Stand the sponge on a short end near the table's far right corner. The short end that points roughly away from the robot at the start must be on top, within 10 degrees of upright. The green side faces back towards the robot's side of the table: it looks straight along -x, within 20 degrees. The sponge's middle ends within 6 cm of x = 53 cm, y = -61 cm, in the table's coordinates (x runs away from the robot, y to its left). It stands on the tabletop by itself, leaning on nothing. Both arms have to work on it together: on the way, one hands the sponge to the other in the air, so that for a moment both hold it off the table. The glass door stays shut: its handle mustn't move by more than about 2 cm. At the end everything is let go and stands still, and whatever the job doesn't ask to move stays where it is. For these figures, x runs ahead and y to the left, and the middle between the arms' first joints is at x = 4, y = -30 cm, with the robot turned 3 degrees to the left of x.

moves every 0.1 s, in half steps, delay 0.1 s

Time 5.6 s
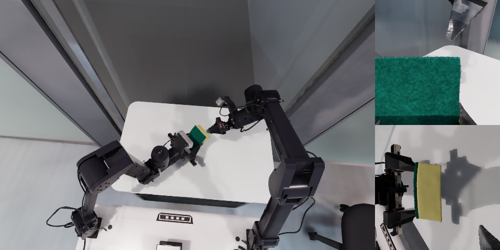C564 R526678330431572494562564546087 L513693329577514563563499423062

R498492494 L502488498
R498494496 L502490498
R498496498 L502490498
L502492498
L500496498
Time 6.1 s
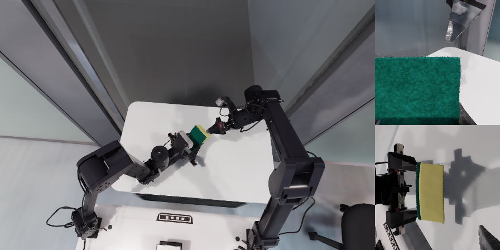C564 R525677329429570493561565546087 L514692329577513562563499422062

hold
hold
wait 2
R480518503500498500492
R460536504498496502492
R446550503498496502482
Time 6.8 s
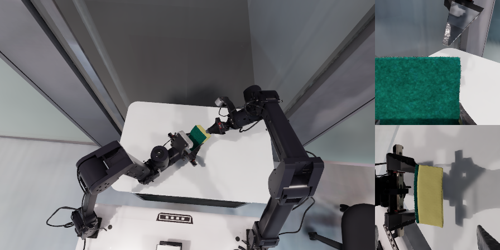C564 R523679329429570493560565547082 L514692329577512562563499422062

R448556501498500500486
R458546503500502500480
R466536504500502500486
R478526505500502500484
R486520503498502498490
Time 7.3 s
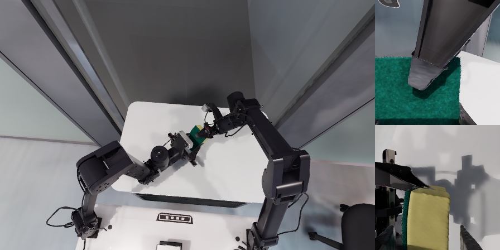C564 R513688329429569491558566547051 L514692329577512562563499422062

R494512502498502498467
R498510502500502498471
R500508500500502498485
R500506500500502498494
R500506502500500498494
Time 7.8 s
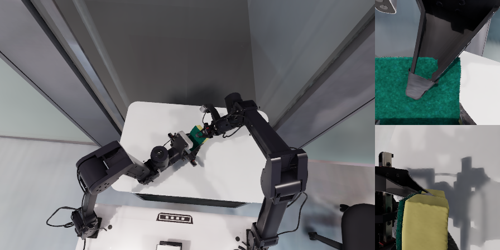C564 R512690329428569491558566547023 L513692328577513562563499422062

R500506502500500498494
R500504500500500498504 L502498502502500498527
R500504500 L502498502502500498527
L500500500500500500518
L500510498
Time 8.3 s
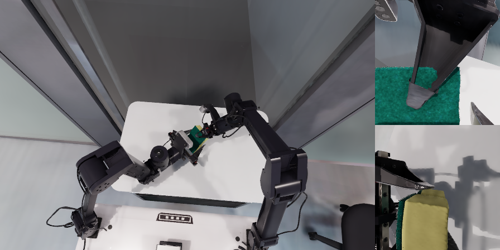C564 R511690329429570491559566547023 L514691329578510562563499422086

L500510498
L500508498
L500506500
R519502513 L483502487
R538502526 L466500474
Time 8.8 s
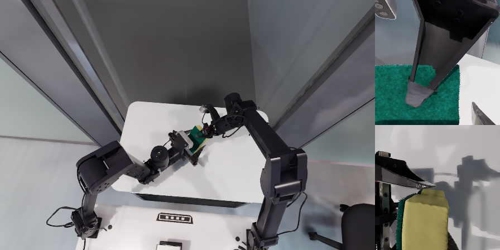C564 R512690329429570491559566547022 L513692328578512562562499422087

R568500536514484493500 L452488463500500500500
R588498537527468486500 L445478457500500500500
R612500533537456480500 L449480461498500502500
R628500530539450478500 L456484469498500502500
R636500526539448478500 L469492480
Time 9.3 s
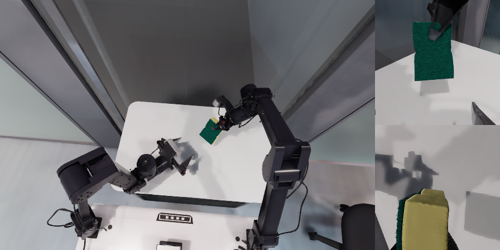C564 R532691340437578492554550567022 L502691319577516561562499422087

R636502522539448478500 L479498487498500504500
R631508520539448478500 L490496495
R629512520541448475500 L496496498
R611520519533454480500
R595526518527462484500
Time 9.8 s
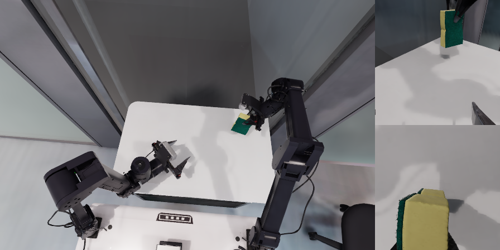C564 R565693347455589500530515594022 L498690316577519561562499422087

R567538516513476491500
R549542519506488496500
R525542510
R506538500
R500526498
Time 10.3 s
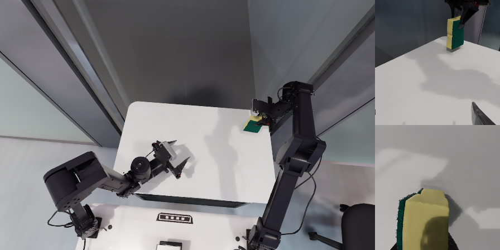C564 R578704351459591502518506598022 L498690316577518561562499422087

R500516500
R500506500
R500502498
hold
hold
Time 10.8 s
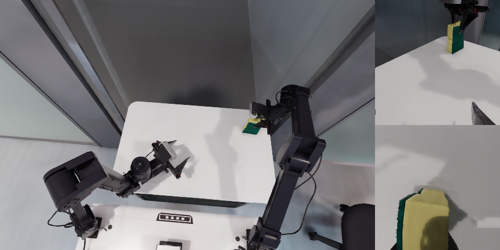C564 R578707351459591502518506598022 L498690316577518561562499422087

hold
hold
R500500498500500500540
R500500500500500500540
R500498500500500500530
R500496500500500500510
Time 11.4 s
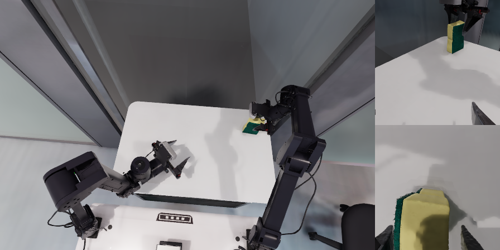C564 R578708351459591502517505598059 L498690316577518561562499422087

hold
hold
hold
hold
R500484498500500500523
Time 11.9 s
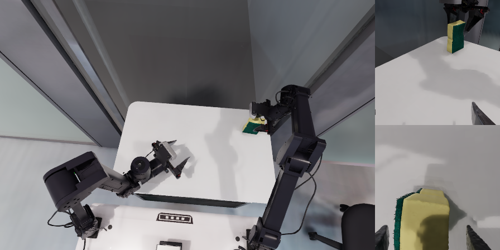C564 R578707351459591502517505598065 L498690316577518561562499422087

R502466498500500500523
R501432492508500500511
R503410482518500499500
R503412476524500499500
R501430478528500498500
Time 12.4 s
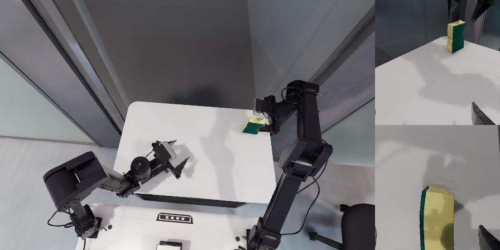C564 R579694348460592508517499599087 L498690316577518561562499422087

R499460484524500499500
R499474490520500501500
R500488498512500501500
R500494504506500502500
R498498506
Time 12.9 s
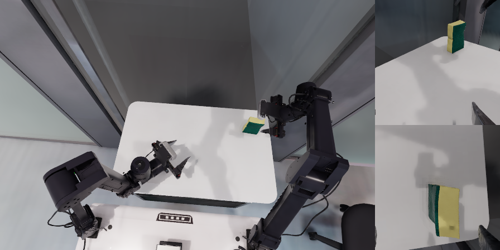C564 R579686344462590519517487598087 L498690316577518561562499422087

R498498504
R498498504
R498498504
hold
hold
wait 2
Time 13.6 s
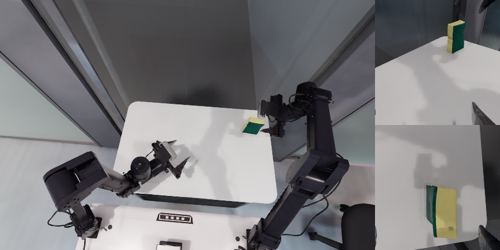C564 R579686344461590520517486597087 L498690316577518561562499422087

hold
hold
hold
hold
hold
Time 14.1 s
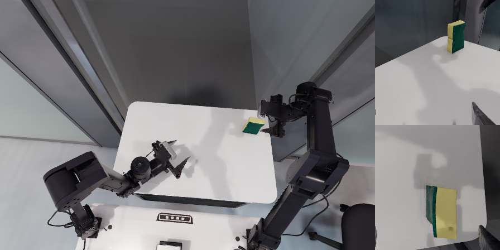C564 R579686344461590520517486597087 L498690316577518561562499422087

hold
hold
hold
hold
hold
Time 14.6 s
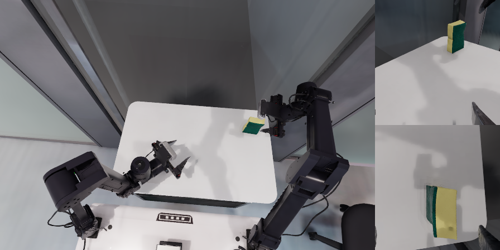C564 R579686344461590520517486597087 L498690316577518561562499422087

done
